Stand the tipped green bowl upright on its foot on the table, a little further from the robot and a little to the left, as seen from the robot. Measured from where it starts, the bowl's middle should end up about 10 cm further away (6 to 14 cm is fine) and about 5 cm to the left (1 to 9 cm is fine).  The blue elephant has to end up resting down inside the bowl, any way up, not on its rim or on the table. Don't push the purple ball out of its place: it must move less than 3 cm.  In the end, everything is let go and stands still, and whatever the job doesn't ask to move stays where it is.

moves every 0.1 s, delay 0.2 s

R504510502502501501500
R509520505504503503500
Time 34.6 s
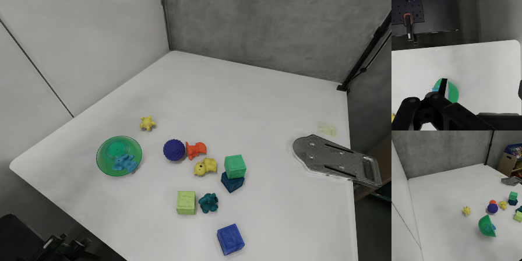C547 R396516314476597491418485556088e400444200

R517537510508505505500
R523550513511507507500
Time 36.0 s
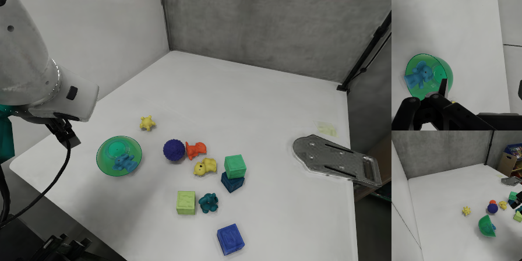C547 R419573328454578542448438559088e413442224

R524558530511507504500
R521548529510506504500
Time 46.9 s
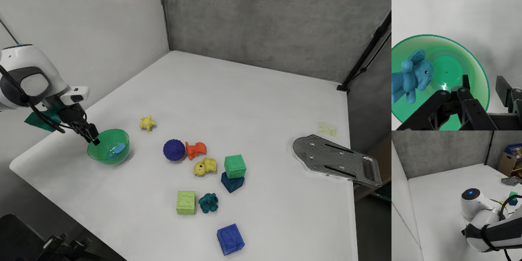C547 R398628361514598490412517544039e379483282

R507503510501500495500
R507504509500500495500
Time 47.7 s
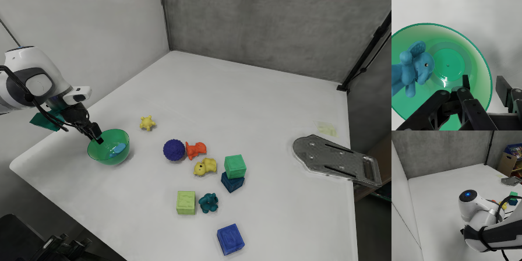C547 R400630364518598490412520544039e379486283

R499498498
R500498498
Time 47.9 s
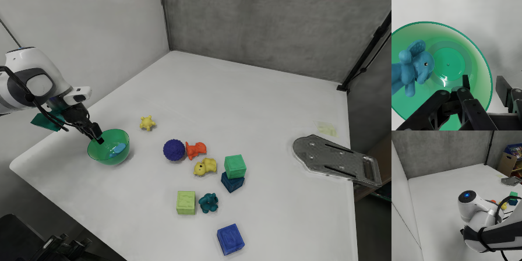C547 R400630364518598490413521544039e378487283

R500498498
R500499498
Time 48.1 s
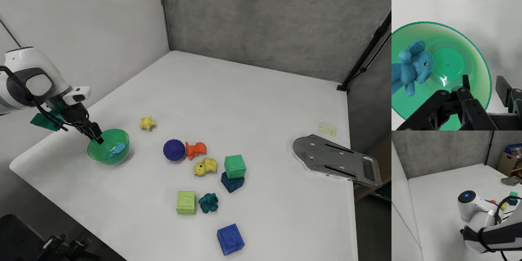C547 R400630364519598490413521544039e378487283

R500499498
R499499498
R499499498
R499499498
R499499498
R499499498
R499499498
R499499498
R499499498
R499499499
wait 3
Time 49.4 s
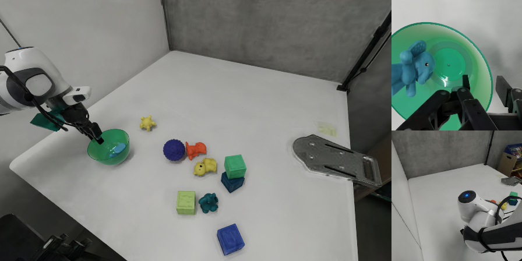C547 R400630364519598490413521544039e378487283

hold
hold
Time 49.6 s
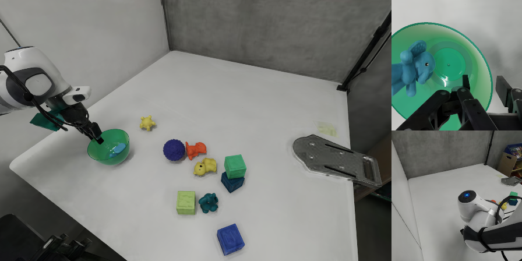C547 R400630364519598490413521544039e378486283

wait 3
R500502502500500499487
R499505504499501499487
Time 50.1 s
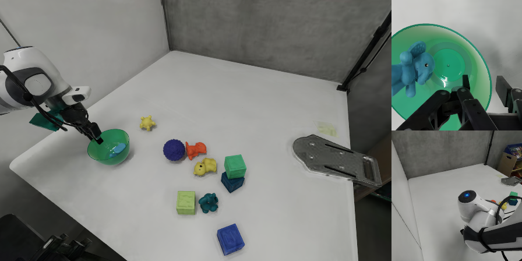C547 R400630363518598490413521544039e378486283

R499507505499501498490
R498509507499501498500
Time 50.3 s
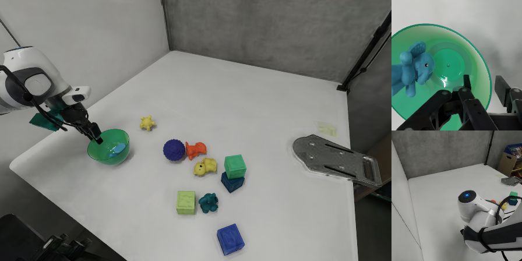C547 R400630363518598490413521544032e378486283

R499509508
R500509509
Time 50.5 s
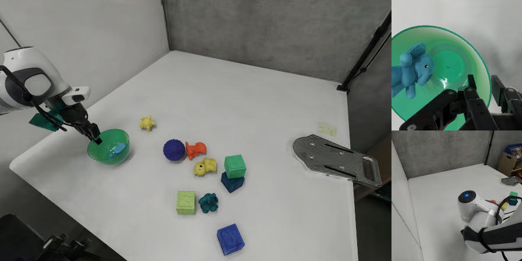C547 R399630363518598489413521544026e378486283

R501508508
R502508508
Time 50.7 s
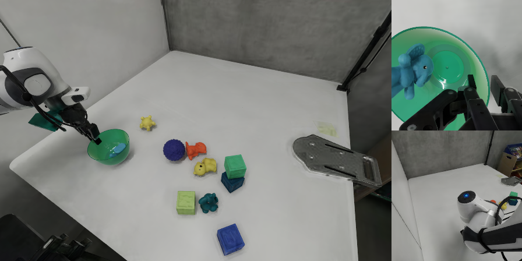C547 R399630363518598489413521544026e378486283

R502507508
R502507508
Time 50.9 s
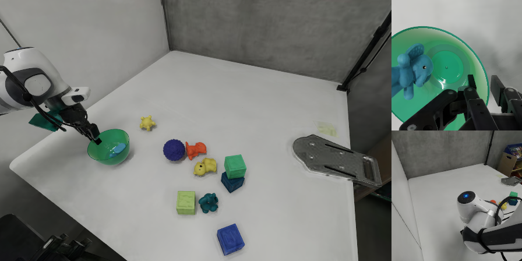C547 R399630363518598489413521544026e378487283

R502506507
R503505506
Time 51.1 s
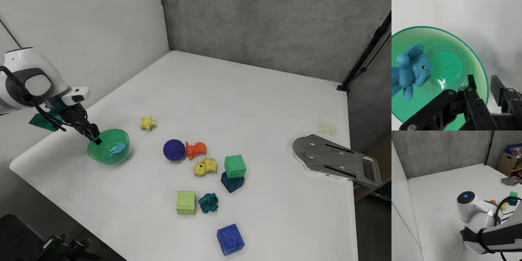C547 R399631363518598489413521544026e378487283

R503503504
R503500502
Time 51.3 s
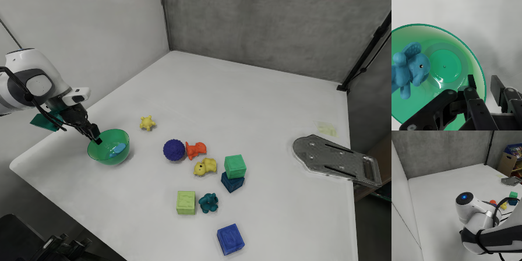C547 R399632364519598489413522544026e377489284

R502498501
R501497499
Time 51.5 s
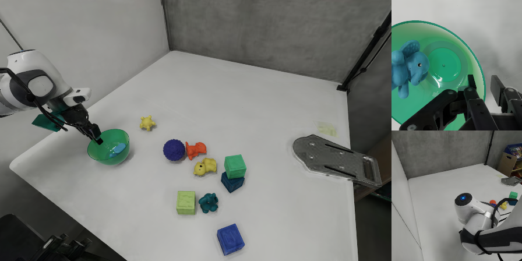C547 R399633365520597489413523544026e377490284

R500498499
R499498498
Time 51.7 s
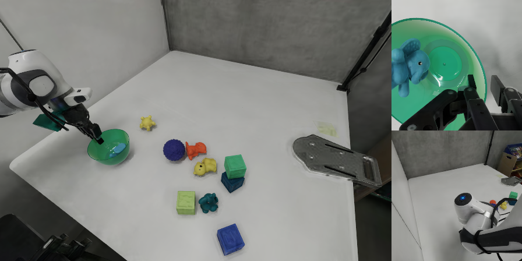C547 R399633365520597489413523544026e377490285

R499498498
R499498498
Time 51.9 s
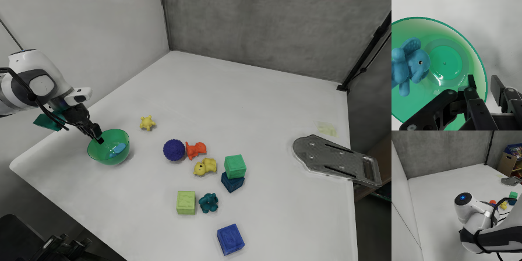C547 R400632366520597489413523545026e377490285

R499498498
R499498498
R499498498
R499498498
R499498498
R499499498
R499499498
R500500498
R500500498
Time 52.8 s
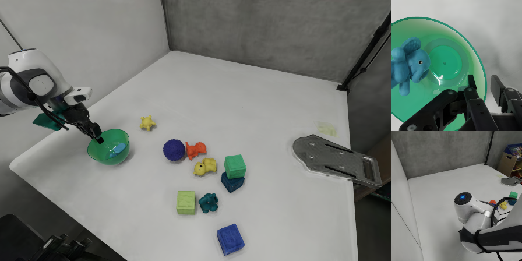C547 R399632366520597489413523545026e377490285

R500500498
hold
hold
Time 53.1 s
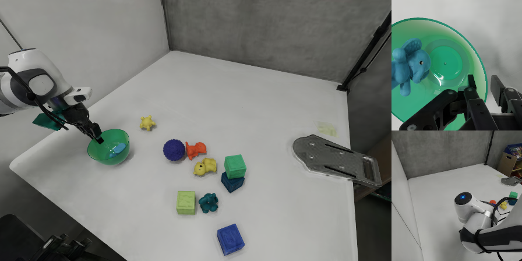C547 R400632365520597489413523545026e377490284

hold
hold
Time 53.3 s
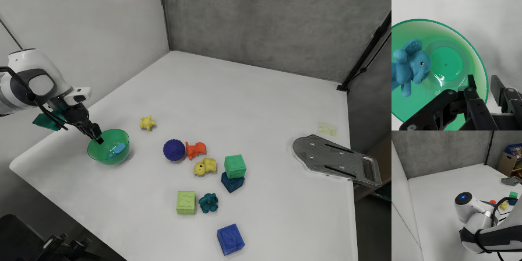C547 R400632365520597489414523545026e377489284

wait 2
R500501501500500500474
R500501501500500500474
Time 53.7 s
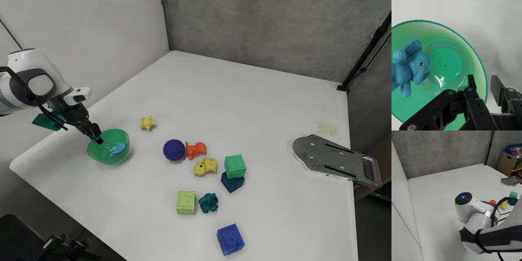C547 R399632365520597489413523545026e377489284

R500501501500500500476
R500501501500500500486
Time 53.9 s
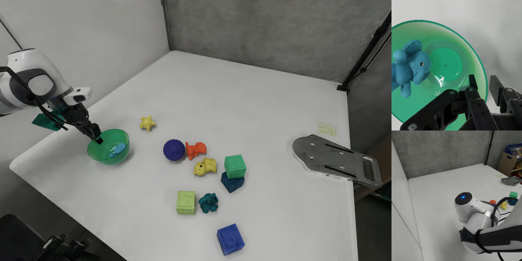C547 R399632365520597489413523545019e377489284

hold
hold
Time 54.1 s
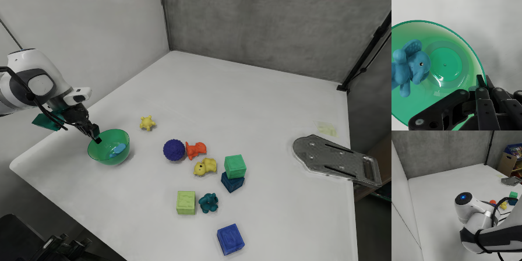C547 R399632365520597489413523545004e377489284

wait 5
R500498501
R500496501500500499497
R500495502498500495497
R500494503496500492497
R501495505494501486497
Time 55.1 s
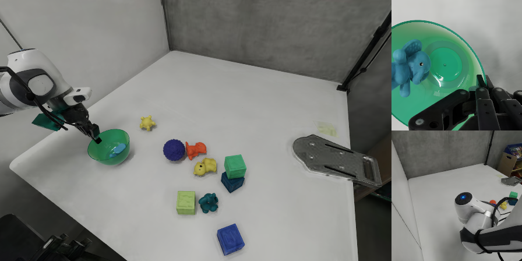C547 R399632365520597488413523544004e377489284

R503498508492501482497
R505505511491500477497
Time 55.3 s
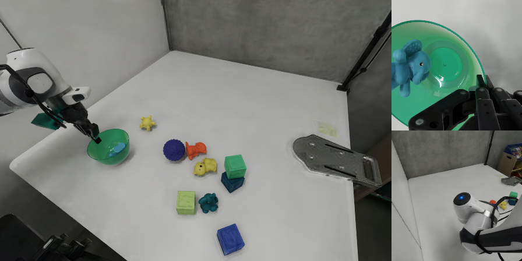C547 R399631364523596486414526543004e377490284

R507511515490500475497
R509515518490500474497
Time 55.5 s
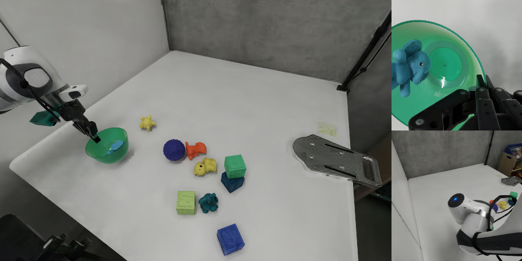C547 R400630364529594481416535542004e375492284

R511517520490499474497
R512515523492499477497
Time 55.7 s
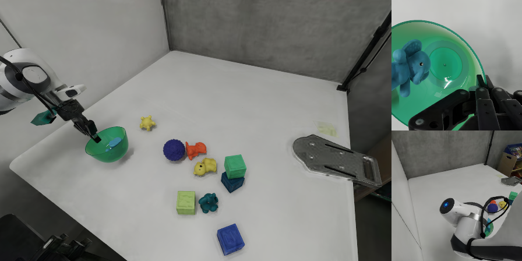C547 R400630364539589476420546540004e372498285

R511514524494498480497
R509510525497499486497
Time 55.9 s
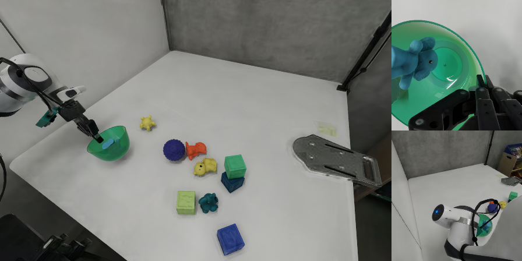C547 R402632365548583471426556537004e371506287

R508507525499499491497
R506502524502499498497
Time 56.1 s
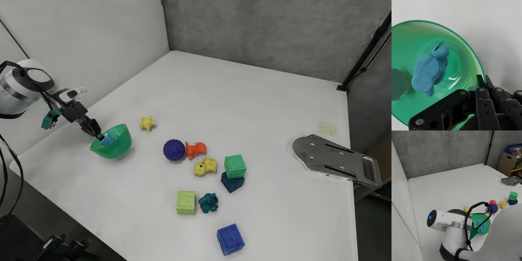C547 R404634368555577468431564535004e371515289

R504497523504499503497
R502493521506499509497
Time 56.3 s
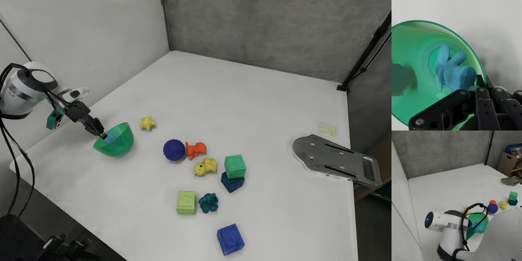C547 R406635370557575468433566534004e373520290

R499491521508499515497
R497489517510499520497
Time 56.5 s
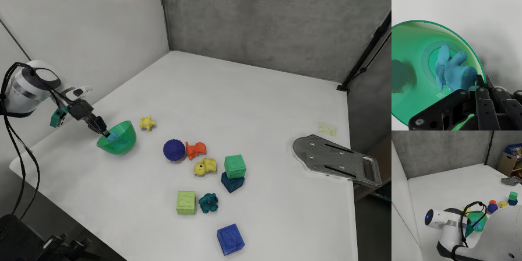C547 R408635374557576469433564536004e375521291

R495488511510500524497
R494488504510500525497
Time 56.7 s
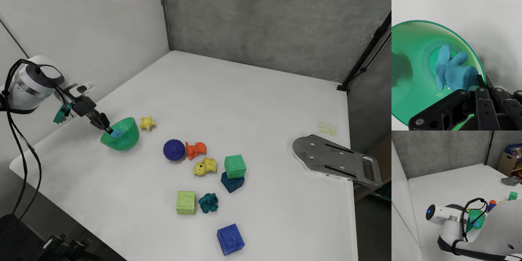C547 R409634378553581474429559538004e377518292

R493488500510500525497
R492491497509500522497
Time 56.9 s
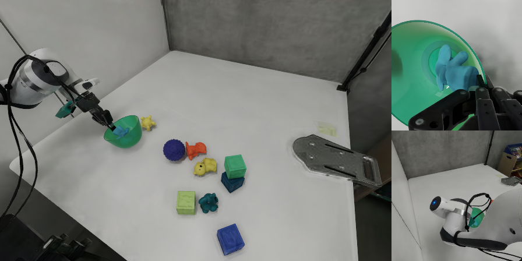C547 R410633382544587479423549541004e379513293

R492493495507500519497
R491496494505500514497
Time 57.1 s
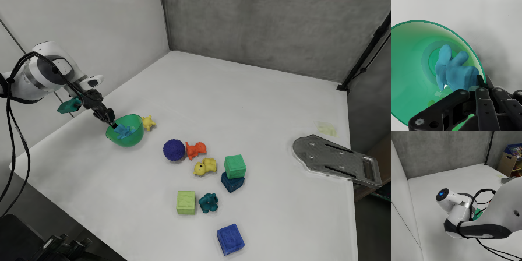C547 R411631384535592484418538543004e382507293

R490498494503500510497
R490500495502500507497
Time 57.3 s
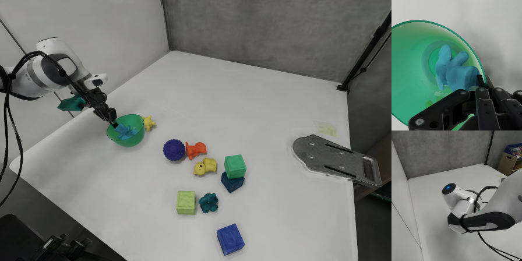C547 R412631384527595487416530544004e385503293

R489501495501499505497
R490501496501499504497
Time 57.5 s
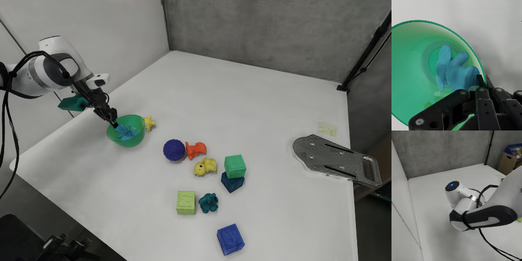C547 R412630384524596488415527545004e386501292

R491501497501500503497
R492500498502500503497
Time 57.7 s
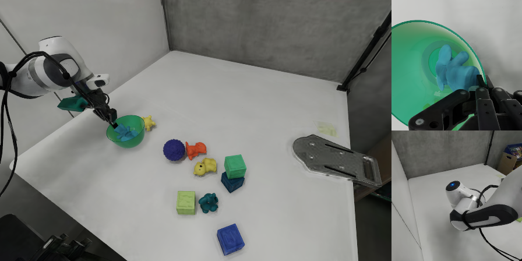C547 R411630383523597488414526545004e386500292

R494499498
R496498498
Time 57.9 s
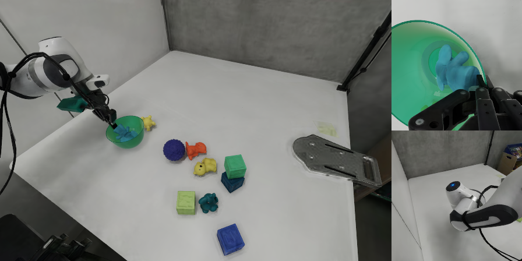C547 R410631383522597488414525545004e386500292

R498498498
R499499499
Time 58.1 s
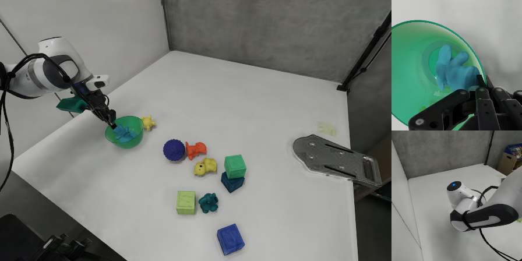C547 R409631383520597489414523545004e386499292

hold
R502500500
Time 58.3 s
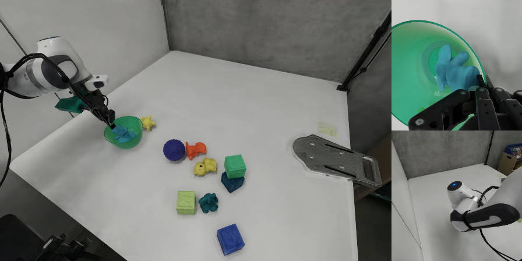C547 R409631383519597489414522545004e386499292

R503500501
R503500501
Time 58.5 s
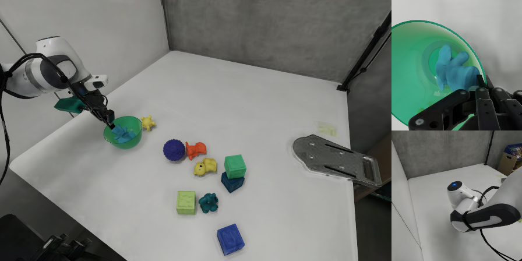C547 R408630382519597489413522545004e386498292

R502500501
hold
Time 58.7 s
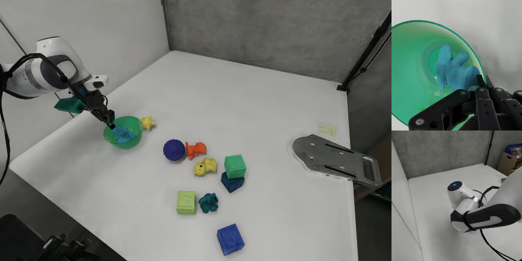C547 R409630382520597489414523545004e385498292

hold
hold
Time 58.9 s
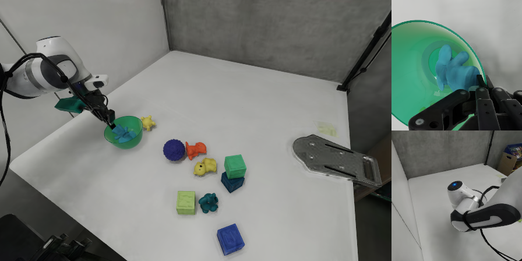C547 R409630382520597489414523545004e385498292

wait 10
R500503501
R500505501
R500507502
R500508503
R500508504
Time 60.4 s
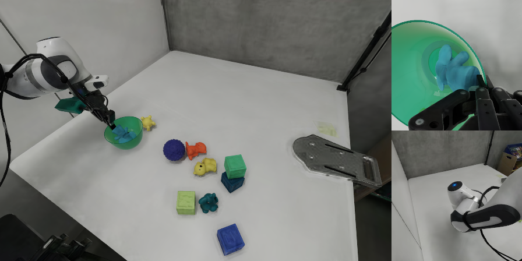C547 R409631382520597489414523545004e385499292

R499508505
R499508506
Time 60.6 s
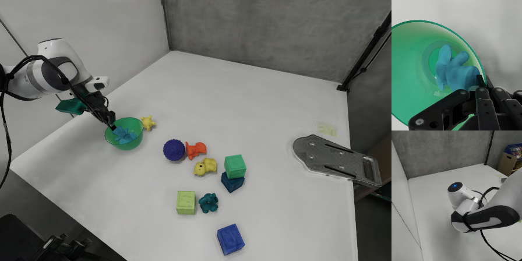C547 R409632382520597489414523545004e385499292

R499510507
R499512507
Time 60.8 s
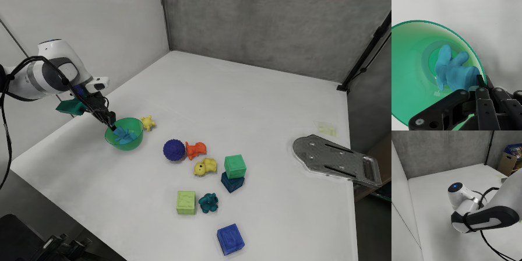C547 R409632382520597489414523545004e385499292

R500500500
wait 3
R496495502500500500540
R491490504500500500540
R487476506500500500540
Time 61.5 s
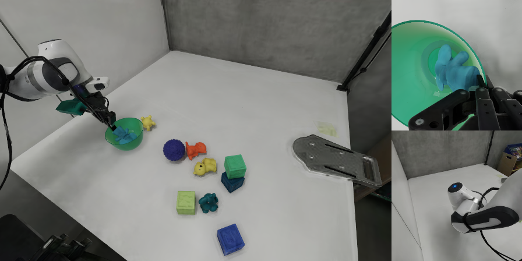C547 R409632382520597489414523545004e385500292

R483462509500500500540
R483445509499501500540
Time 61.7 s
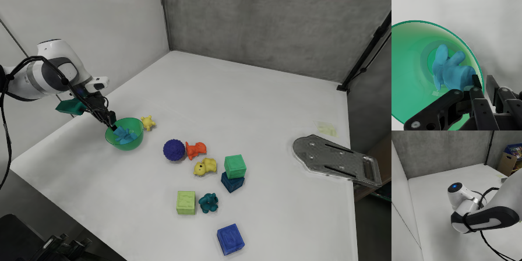C547 R409632382520597489413523545019e385499292

R483433507498501500540
R486434504498502499540
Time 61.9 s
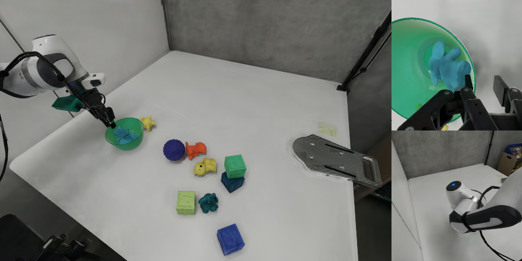C547 R406627384520598491413522544038e384497291

R490439502497502498536
R496459498497502497527
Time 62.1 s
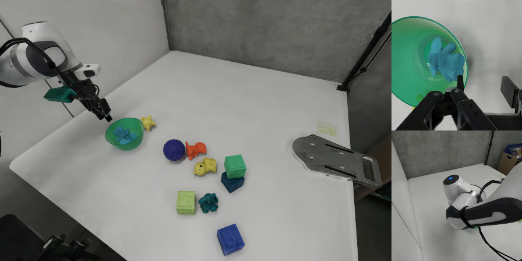C547 R403619386519598491413521544056e384493289

R500477496497502497518
R503490496498501497508
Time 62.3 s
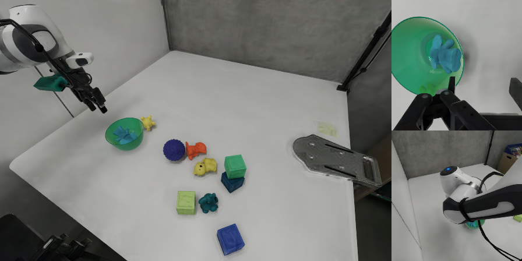C547 R401610387518598491413520544074e384489287

R505496496498501496500
R505497496498501496500
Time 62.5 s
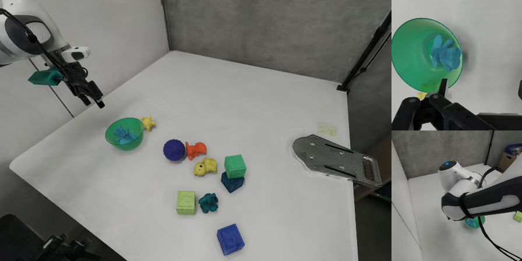C547 R400607387517598491413520544088e384487286

R505497496498501496500
R503497497498501498500
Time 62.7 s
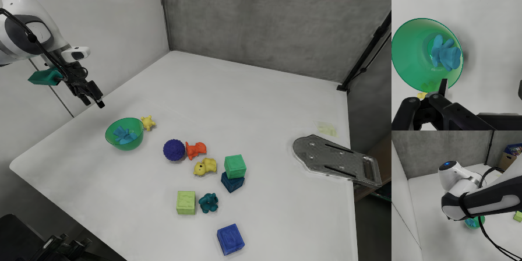C547 R401607387518598491413520544088e384487286

R500497498
R499497500
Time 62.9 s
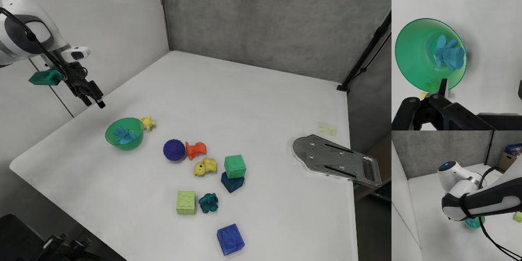C547 R402607386520597490413522544088e384487286

R498497501
R498498501
